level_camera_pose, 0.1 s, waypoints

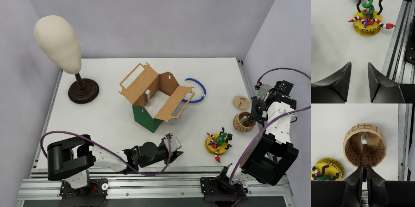R 447 811 432, 3 90 44, 99 3 -12, 7. L 112 844 292, 90 21 38, 39 1 -92, 30. Camera 952, 1 85 53, 100 -1 0
R612703358503590544599503488007 L528711323590521538539501408030

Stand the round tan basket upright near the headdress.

R611704355502590544600501493000 L528711323590521539540501408030
